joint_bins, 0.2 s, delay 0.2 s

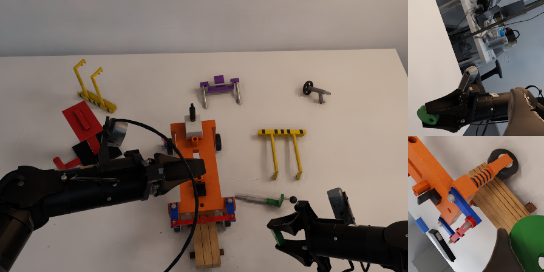R joints 5 70 -27 73 49 2, 229 -123 125, 31 71 -63, -62 -35 -70, 41. L joints -18 71 -59 -81 57 29, 262 34 337, 27 -94 -22, -34 -31 89, 29. Camera 15 26 813, 54 -2 -84, -3 -100 0

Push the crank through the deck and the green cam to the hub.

129 127 125 129 129 110 0 128 128 128 128 128 128 71
